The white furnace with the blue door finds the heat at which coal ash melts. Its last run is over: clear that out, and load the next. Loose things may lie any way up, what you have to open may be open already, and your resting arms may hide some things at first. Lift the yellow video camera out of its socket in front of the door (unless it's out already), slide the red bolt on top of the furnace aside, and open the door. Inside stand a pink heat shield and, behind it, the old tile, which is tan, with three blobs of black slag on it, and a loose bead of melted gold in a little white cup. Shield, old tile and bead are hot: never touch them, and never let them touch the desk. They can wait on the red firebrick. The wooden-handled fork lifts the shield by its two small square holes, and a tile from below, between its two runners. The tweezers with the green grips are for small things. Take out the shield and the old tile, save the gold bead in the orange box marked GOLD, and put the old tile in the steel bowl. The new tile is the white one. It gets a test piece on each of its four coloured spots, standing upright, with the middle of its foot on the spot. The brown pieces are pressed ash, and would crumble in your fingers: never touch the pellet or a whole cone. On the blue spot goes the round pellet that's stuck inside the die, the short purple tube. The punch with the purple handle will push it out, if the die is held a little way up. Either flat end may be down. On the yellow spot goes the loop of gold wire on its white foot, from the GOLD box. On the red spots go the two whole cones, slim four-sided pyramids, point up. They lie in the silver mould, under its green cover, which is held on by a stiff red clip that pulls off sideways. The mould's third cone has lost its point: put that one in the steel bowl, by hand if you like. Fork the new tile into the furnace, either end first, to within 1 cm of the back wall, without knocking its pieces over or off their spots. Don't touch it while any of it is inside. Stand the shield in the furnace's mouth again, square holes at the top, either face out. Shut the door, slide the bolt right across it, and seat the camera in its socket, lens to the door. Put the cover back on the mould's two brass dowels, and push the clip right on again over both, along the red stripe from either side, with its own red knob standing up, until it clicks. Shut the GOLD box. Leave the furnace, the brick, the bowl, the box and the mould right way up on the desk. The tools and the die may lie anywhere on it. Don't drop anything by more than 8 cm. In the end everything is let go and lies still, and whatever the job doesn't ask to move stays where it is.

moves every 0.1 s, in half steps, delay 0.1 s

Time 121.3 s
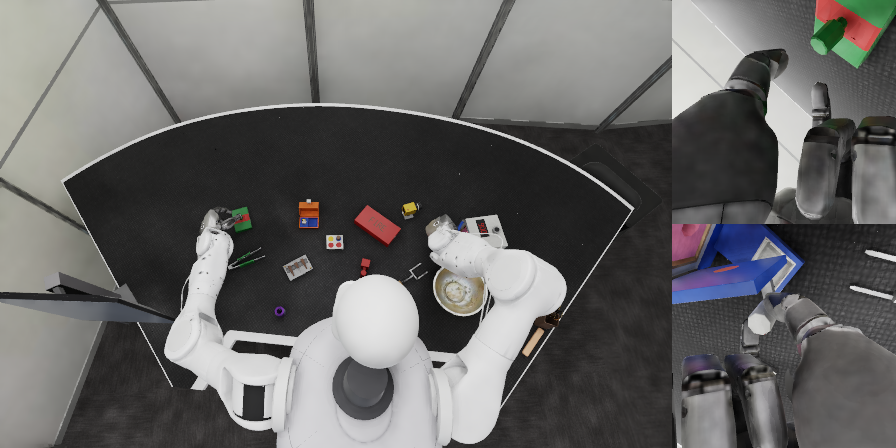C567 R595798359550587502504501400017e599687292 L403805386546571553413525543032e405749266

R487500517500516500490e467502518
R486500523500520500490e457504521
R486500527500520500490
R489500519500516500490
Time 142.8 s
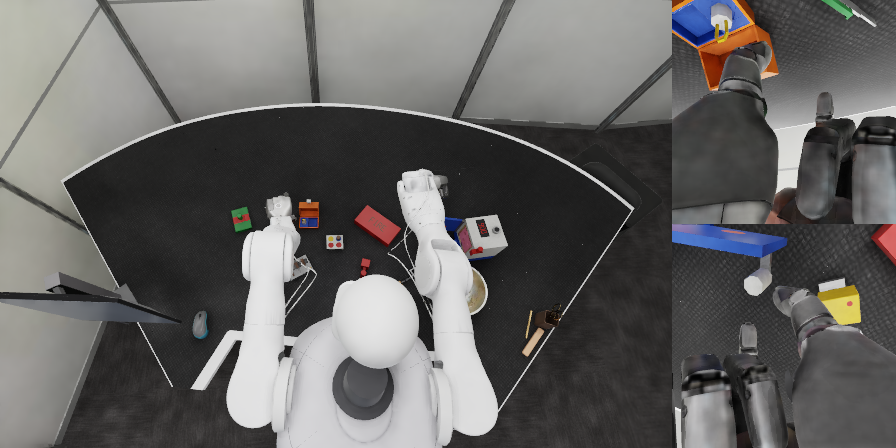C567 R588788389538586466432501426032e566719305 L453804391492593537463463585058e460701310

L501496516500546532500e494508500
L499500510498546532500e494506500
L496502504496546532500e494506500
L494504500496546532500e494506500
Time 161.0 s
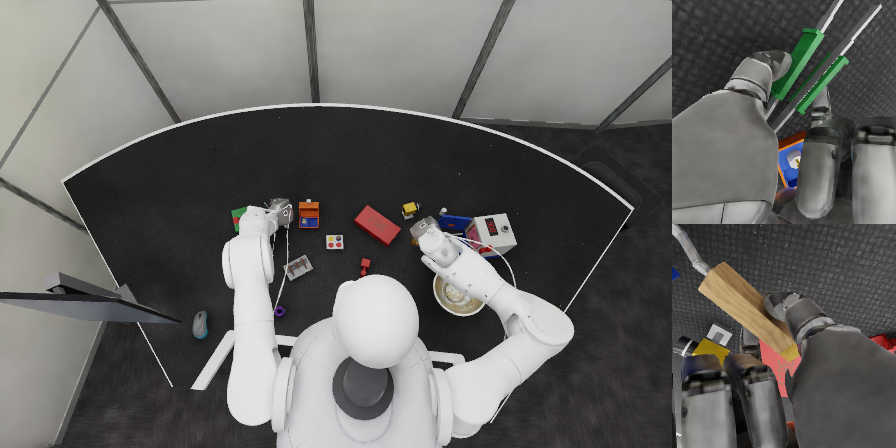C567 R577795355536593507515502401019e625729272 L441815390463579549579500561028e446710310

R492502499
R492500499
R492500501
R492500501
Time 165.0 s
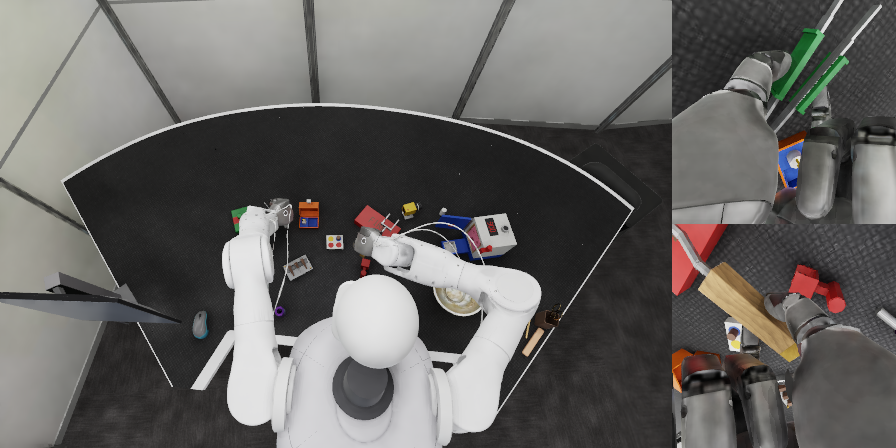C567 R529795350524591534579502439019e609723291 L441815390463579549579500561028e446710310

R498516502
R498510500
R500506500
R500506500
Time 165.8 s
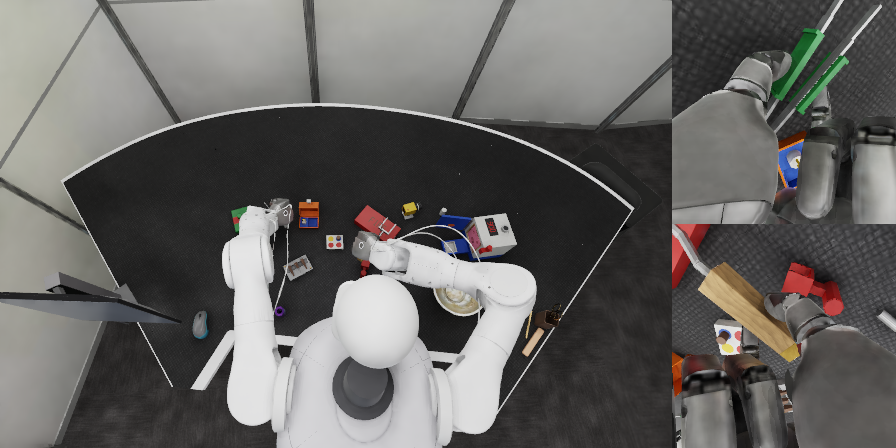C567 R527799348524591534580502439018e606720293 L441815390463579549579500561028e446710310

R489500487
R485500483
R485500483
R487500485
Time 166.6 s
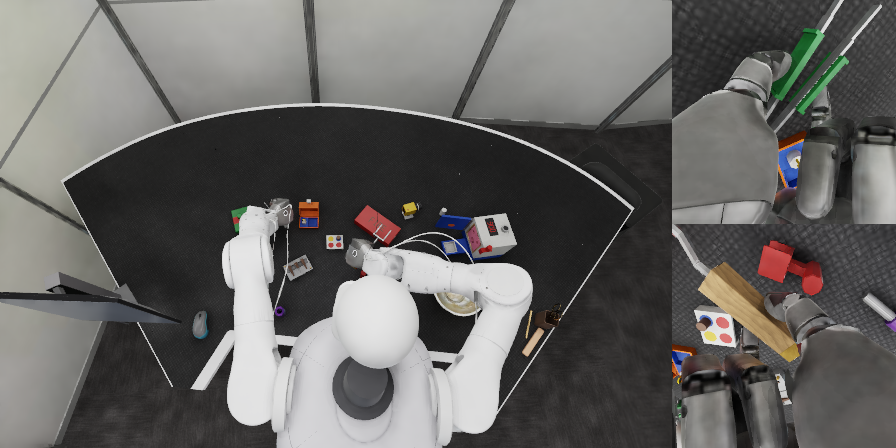C567 R522799341524591534580502439018e604721294 L441815390463579549579500561028e446710310

R491500491
R493500490
R493500492
R496488496
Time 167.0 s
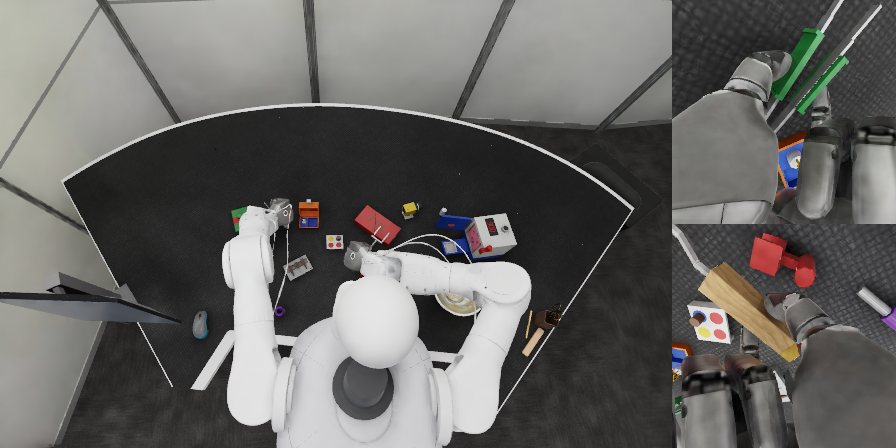C567 R520799339524591534580502439018e604720295 L441815390463579549579500561028e446710310

R500476498
R500472502
R500484500
R500496500
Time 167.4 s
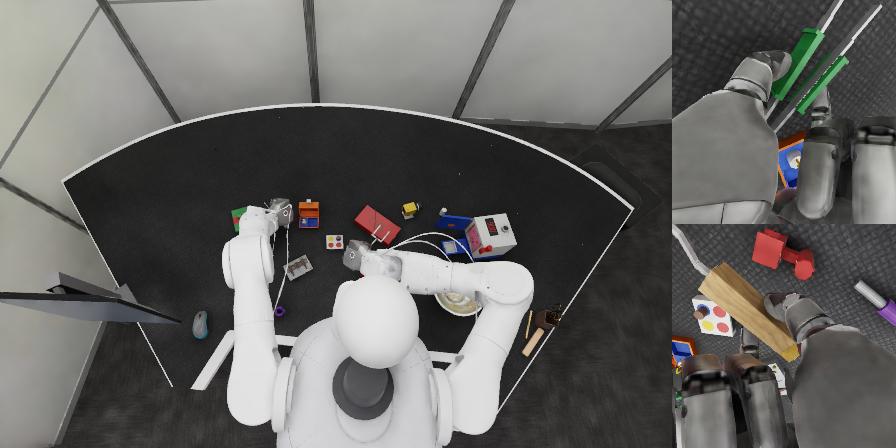C567 R520795339524591534580502439018e604719295 L441815390463579549579500561028e446710310

hold
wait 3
L502500494500498498500e496496498
L505502484496494494500e480488495
L514498475493490488500e457482491
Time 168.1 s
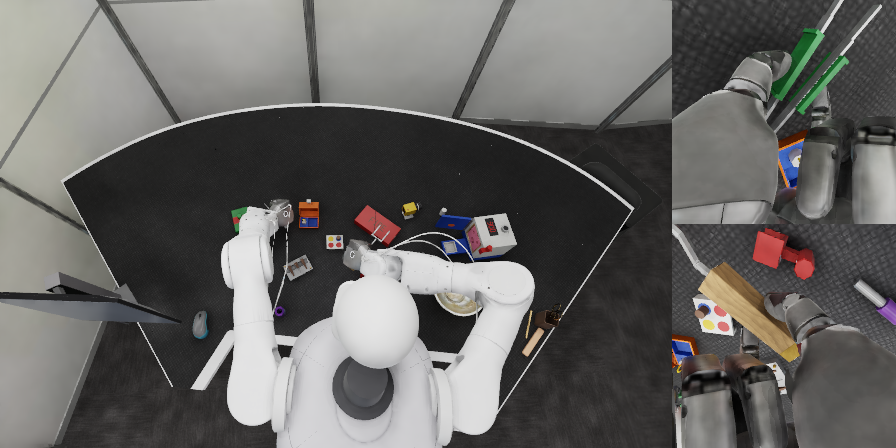C567 R520794339524591534580502439018e604718295 L442816389464580547579499562028e444709309

L528486472493490482500e443476484
L544468477494492476500e436472479
L553452486498494476500e436474475
L554440496501498480500e442478474
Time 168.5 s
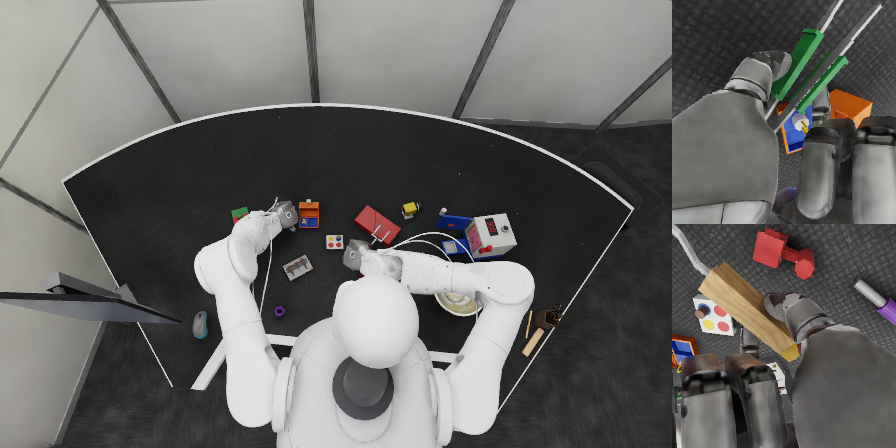C567 R520794339524591534579502439018e604718295 L450811383473587542574491566028e434704306

L546438505503500484500e454482475
L530456506503500490500e471490484
L510482501e489496493
hold
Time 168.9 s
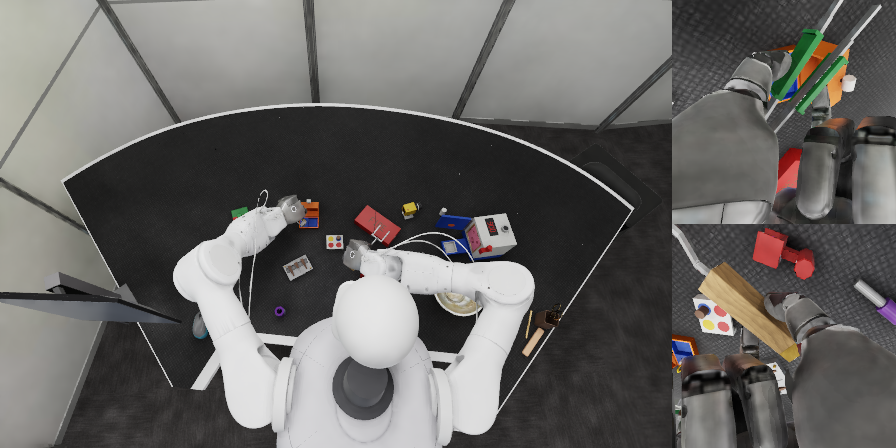C567 R520794339524591534579502439018e604718295 L458801384482589543573483566028e425701302

hold
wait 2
L515494509502500498500e504502504
L552476530505496492500e519506511
L600454553507494481500e535510520
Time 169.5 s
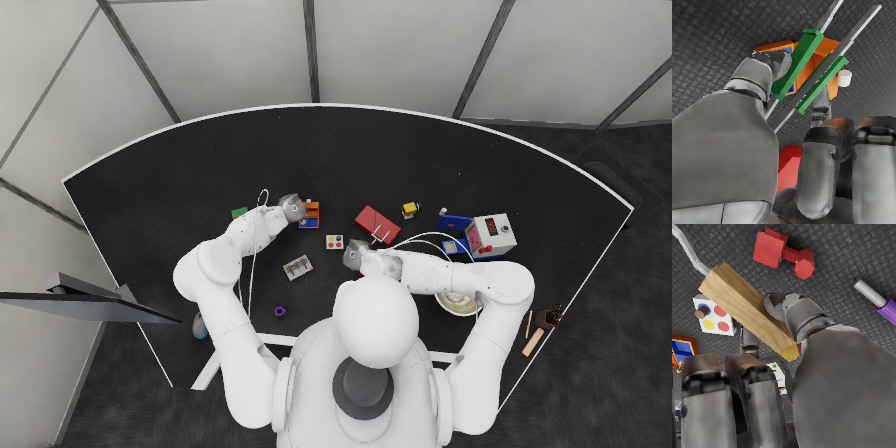C567 R520794339524591534579502439018e604718295 L461799385483588544572481567028e426701302

L645432568508492471500e552516524
L677418563505490462500e562520528
L698408552499488454500e572524525
L699406534492490450500e574526523
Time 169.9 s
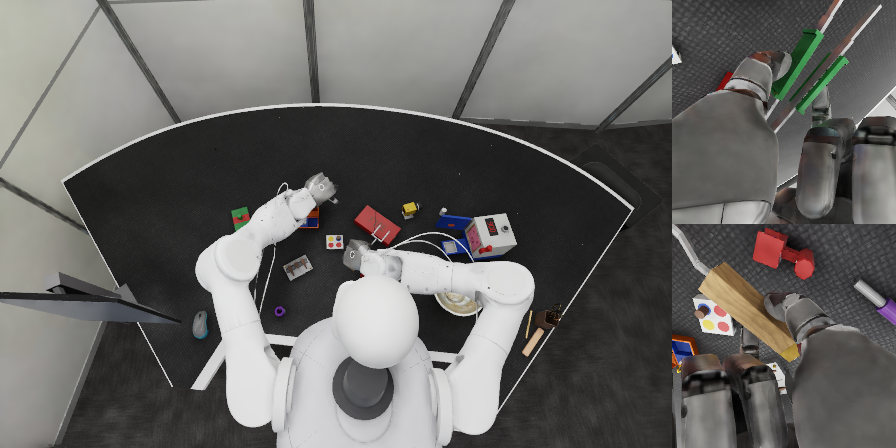C567 R520794339524591534579502439018e604718295 L494783399502588547559461571028e437705307

L688406517488492447500e573528517
L667416502482492449500e567526511
L638428494481494455500e559524506
L602446491483496465500e544520503
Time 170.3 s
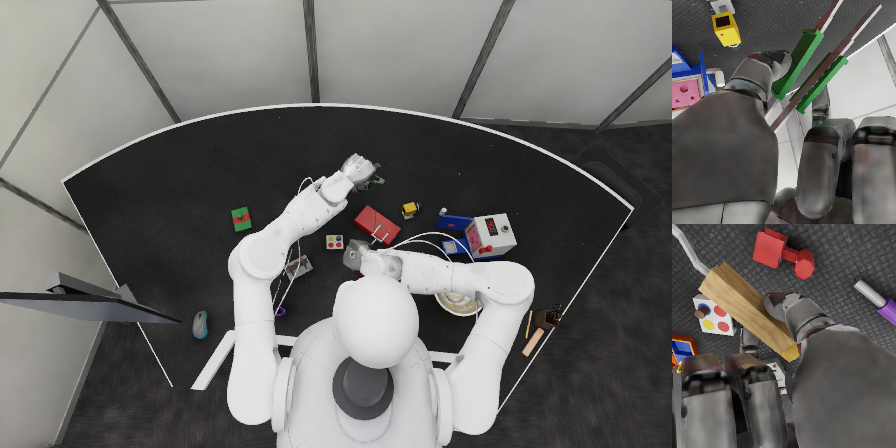C567 R520794339524591534579502439018e604718295 L532763403533586539536450579028e451710310

L558472492491498481500e526512500
L522492496496500494500e510504499
hold
hold
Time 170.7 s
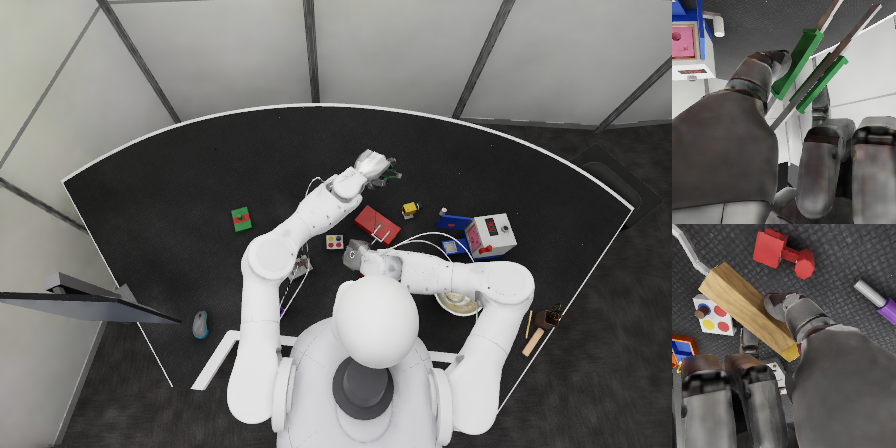C567 R520794339524591534579502439018e605718294 L543758402543584534529451582028e457712311

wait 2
R523500512498508500490e512500493
R588502546498532502490e542502471
R664506574500560502490e572506445
R720508574500576502490e585506426
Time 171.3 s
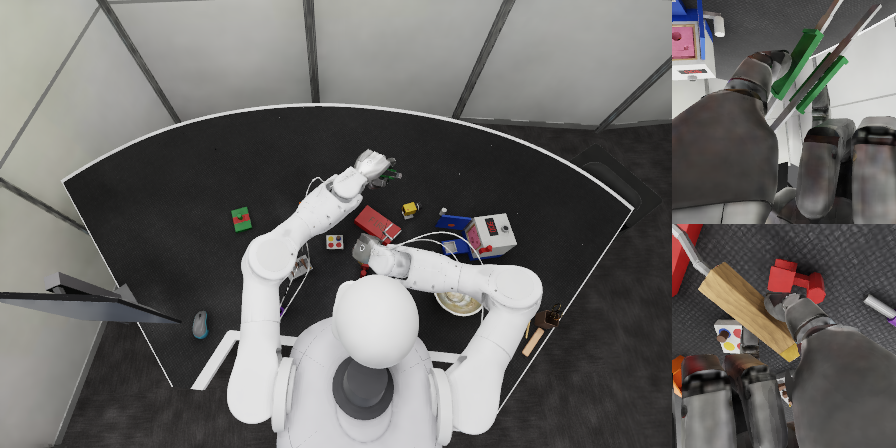C567 R533795346528591529568502427018e610719290 L543758402543584534529451582028e457712311

R740506551498578502490e582502416
R716504525498568500490e565500421
R641504506500544498490e538500449
R554502498500516498490e515500479
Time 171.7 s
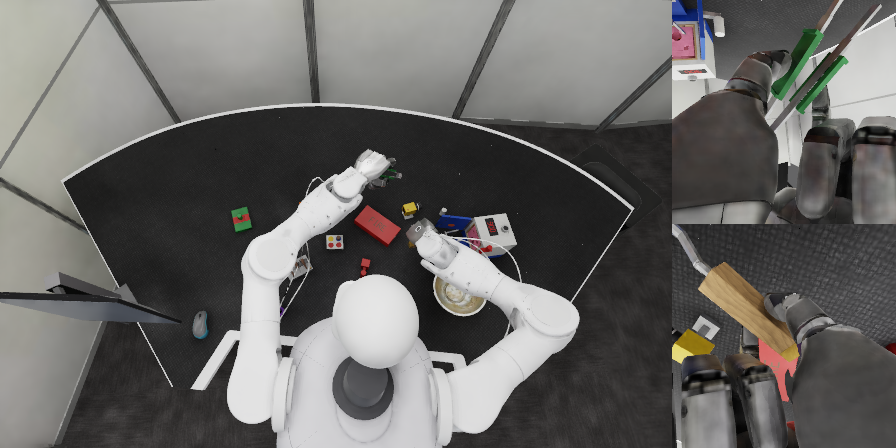C567 R578796355538592511523502403018e625719275 L543758402543584534529452582028e457712311

R508500499
hold
hold
hold
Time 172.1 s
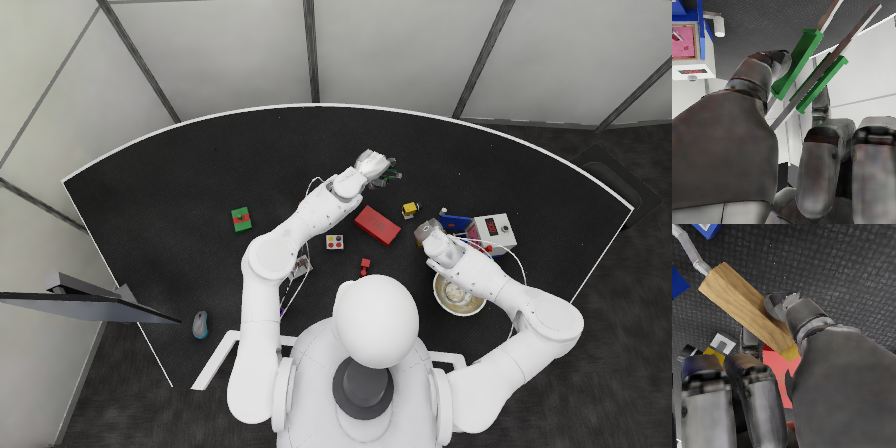C567 R582796354539592509519502402018e626719273 L543758401543584534529452582028e457712311

R506500500500502498490
R510500501
R510500501500502496490
R510500501500502494490
R506500502
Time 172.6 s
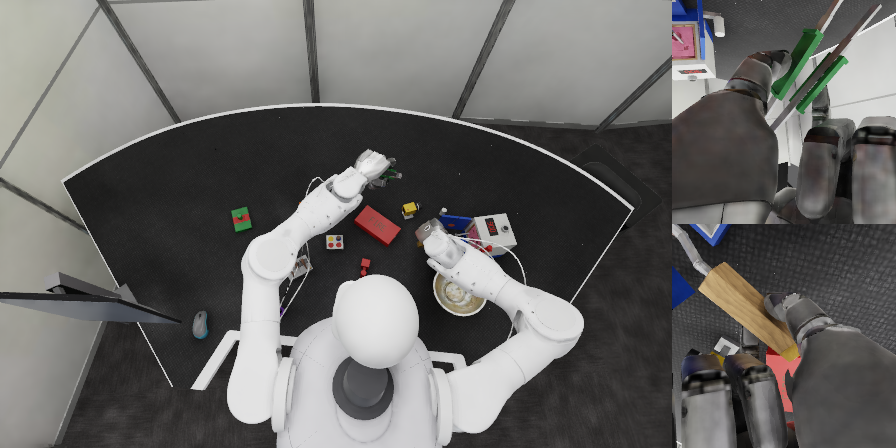C567 R584796354541591508518501402018e626719273 L543758401543584534529452582028e457712311

R506500502
R508500501
R508500503
R506500504
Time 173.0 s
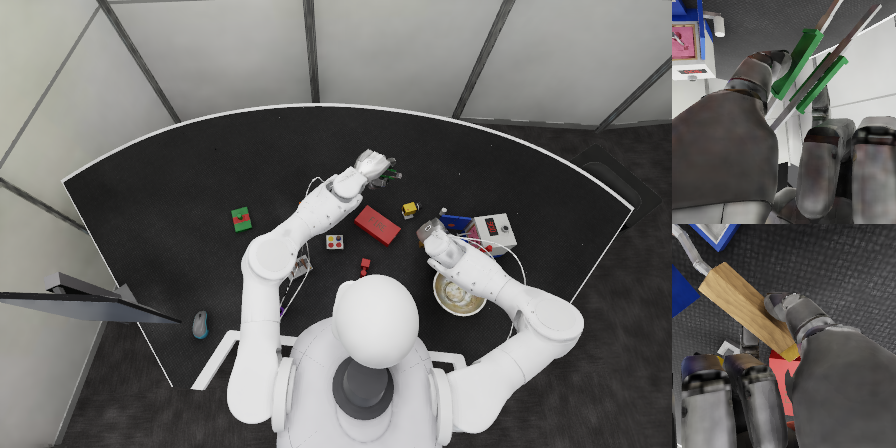C567 R585796355542590508518501402018e626719273 L543758401543584534529452582028e457712311

R506498502
R508498501
R508500501
R506500502
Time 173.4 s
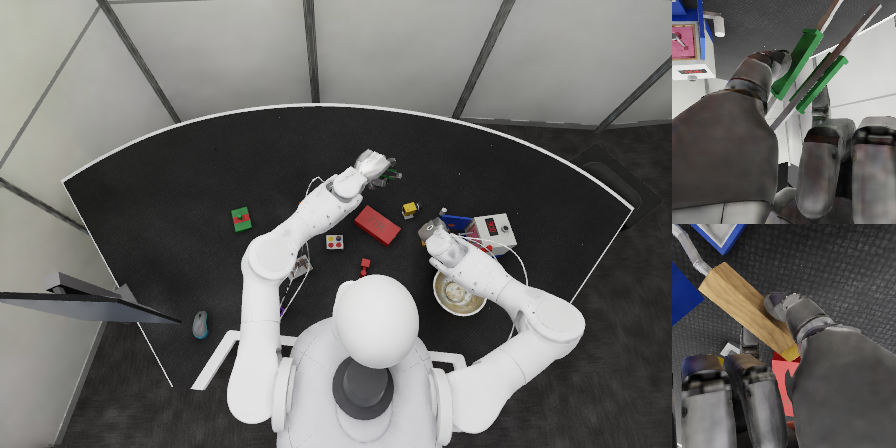C567 R586796355542590508518501402018e627719272 L543758401543584534529452582028e457713311

R506500502
R508500503
R508498503
R506498502
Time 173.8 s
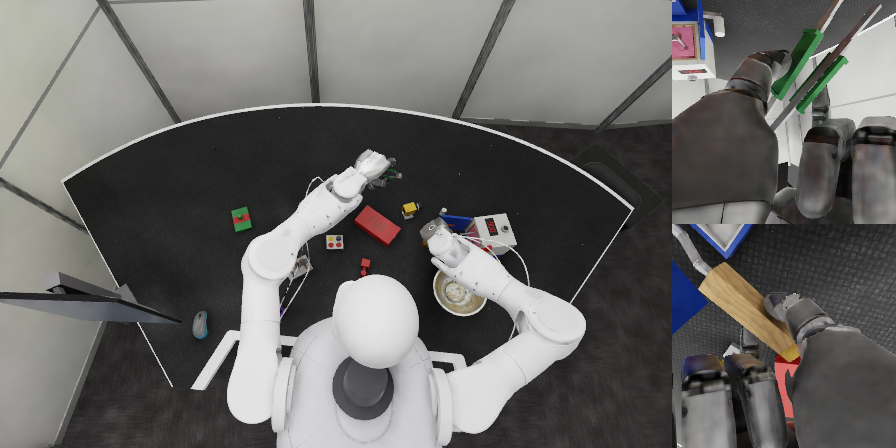C567 R588796355542590508518501402018e627719272 L543758401543584534529452582028e457713311

hold
hold
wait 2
R512500503
R524500504
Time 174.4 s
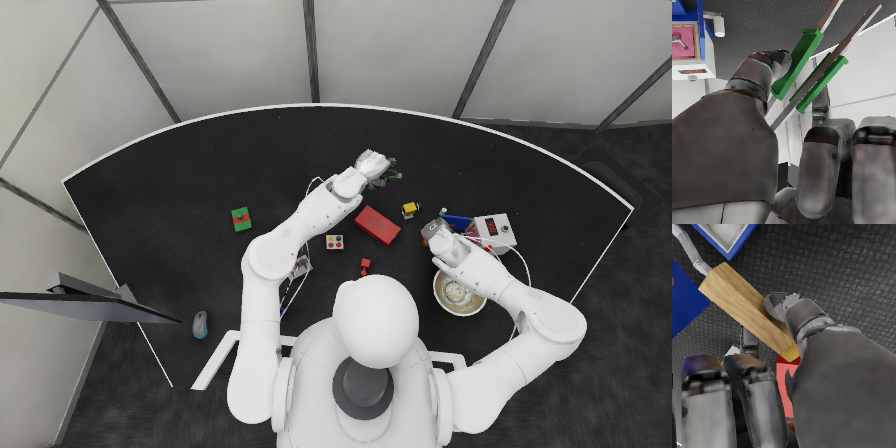C567 R589796355542590508518501402018e627718272 L543758401543584534529452582028e457713311

R518500503
R516500503
R522500504
R518500503
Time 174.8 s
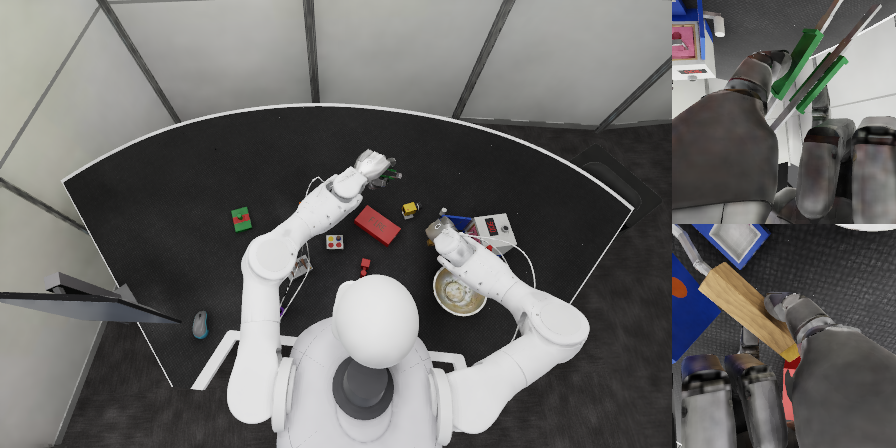C567 R593796356542590508518501402018e628718270 L543758401543584534529452582028e457713311

R516498503
R524498504
R518500503
R504498500
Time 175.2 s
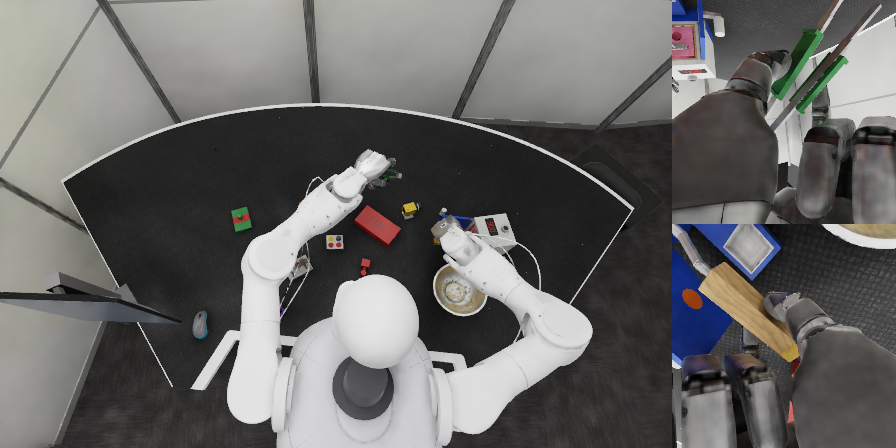C567 R598796357542590508518501402018e629718269 L543758401543584534529452582028e457713311

R500494500
R500492500
R500492500
R488496497
